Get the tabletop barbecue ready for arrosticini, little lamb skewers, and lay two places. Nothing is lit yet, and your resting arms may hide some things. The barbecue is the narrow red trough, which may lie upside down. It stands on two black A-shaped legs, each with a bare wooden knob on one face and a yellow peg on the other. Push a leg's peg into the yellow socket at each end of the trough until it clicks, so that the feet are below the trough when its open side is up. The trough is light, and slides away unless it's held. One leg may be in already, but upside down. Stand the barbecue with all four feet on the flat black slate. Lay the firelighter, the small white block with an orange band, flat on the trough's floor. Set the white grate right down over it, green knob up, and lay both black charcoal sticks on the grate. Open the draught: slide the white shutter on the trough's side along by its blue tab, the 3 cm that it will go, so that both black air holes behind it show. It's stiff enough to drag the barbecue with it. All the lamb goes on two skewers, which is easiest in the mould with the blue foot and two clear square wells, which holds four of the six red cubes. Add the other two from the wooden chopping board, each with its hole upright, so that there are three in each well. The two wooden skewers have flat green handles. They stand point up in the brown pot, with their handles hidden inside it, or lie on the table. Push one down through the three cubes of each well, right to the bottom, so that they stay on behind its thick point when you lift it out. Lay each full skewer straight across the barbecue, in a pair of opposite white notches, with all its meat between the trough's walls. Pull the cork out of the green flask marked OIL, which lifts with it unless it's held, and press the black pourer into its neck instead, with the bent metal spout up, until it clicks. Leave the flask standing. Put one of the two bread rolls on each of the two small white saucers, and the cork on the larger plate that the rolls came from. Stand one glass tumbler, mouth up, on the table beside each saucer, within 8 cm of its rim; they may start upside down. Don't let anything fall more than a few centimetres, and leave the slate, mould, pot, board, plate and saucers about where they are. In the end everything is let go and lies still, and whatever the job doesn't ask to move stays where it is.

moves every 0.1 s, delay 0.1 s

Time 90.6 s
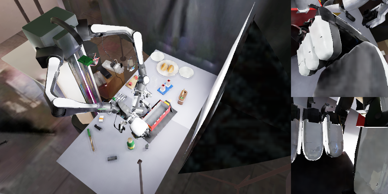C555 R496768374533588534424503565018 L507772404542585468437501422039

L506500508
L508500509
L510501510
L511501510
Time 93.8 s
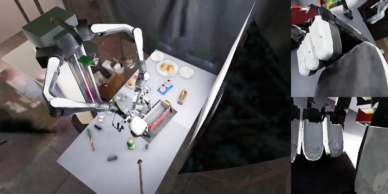C555 R494764374531589535423502563034 L506767410542585467437501422039

R490484494497495498505 L480485510501497504500
R490493499497494498500 L477495511502498504500
R488497503495491498500 L473500513504497505500
R485499507494489498500 L465502515505496508500
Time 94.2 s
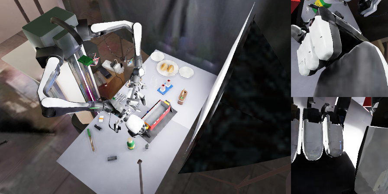C555 R491757371532589532419508557034 L499762413539587469439499421039

R488501503497494499500 L473500508503498505500
R487502503496493500500 L472499509504499506500
R485503506495490499500 L468498511504499507500
R482505508494489500500 L465497513505498508500
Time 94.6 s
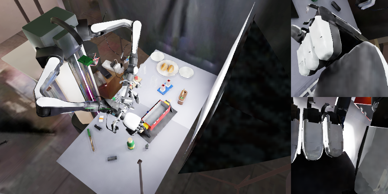C555 R487756374531590530412516545034 L487762418533592476443499418039

R480507509494488501500 L461496513506499509500
R480507510495488500500 L460496514506500510500
R479507509494488500500 L463494514506500509500
R479508508494489501500 L464494515506501509500
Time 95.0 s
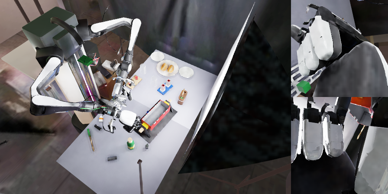C555 R482758378528592528406520528034 L473761423522596484444499417039

R479508508494489501500 L463495516507501510500
R480508508494488501500 L464495516507502509500
R480508507494488501500 L464496517507502509500
R480507506494489501500 L464496518506503509500
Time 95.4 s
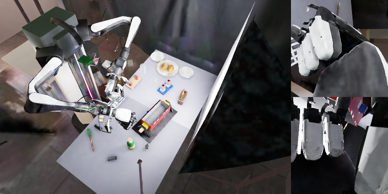C555 R475760383524594525403522510034 L460760429510599493443500418039

R480507506494489501500 L464496518506503509500
R477507508494487501500 L478496510503502505500
R474509510493484501500 L491497504
R472509509492482501500 L498499501
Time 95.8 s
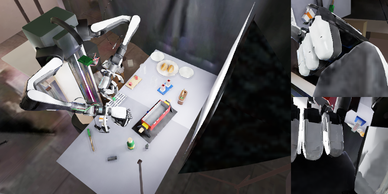C555 R468763387520596521403522489034 L448759435500600499441499420039

R472509507493482500500
R473508504493483500500
R473507501493483501500
R474506501494483501500
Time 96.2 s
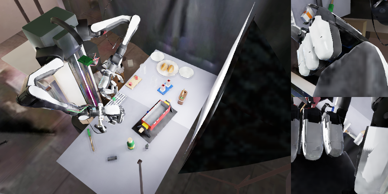C555 R457766391515597517410520462034 L448759435500600499441499420039

R475506501494483501500
R475506501495482501500
R475505501495482501500
R476505500495482501500
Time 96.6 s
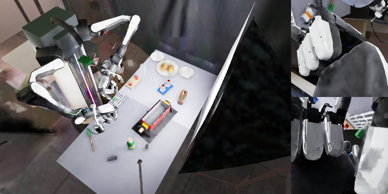C555 R448768394510599514423516438034 L448759435500600499441499420039

R476504501495482501500
R476504500496482501500
R476504500496482501500
R477504500496482501500
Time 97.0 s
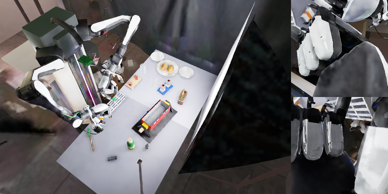C555 R438770396505599510442511419034 L448759435500600499441499420039

R477504501496482501500
R477504500496482501500
R476504500496482501500
R478503500496483501500
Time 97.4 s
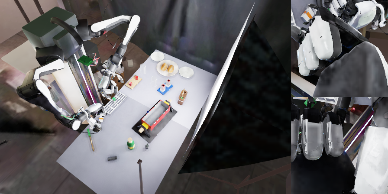C555 R428772397502600506465506406034 L448759435500600499441499420039

R482503500497486501500
R486502499498489500500
R492501499499494500500
R493502500499495501500
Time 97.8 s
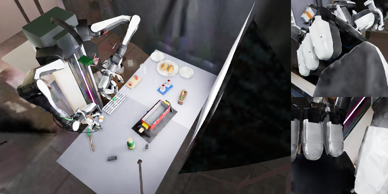C555 R422772398501600502484503401034 L448759435500600499441499420039

R492502500499494501500
R492501500499494500500
R493501500499494500500
R492502501499494501500
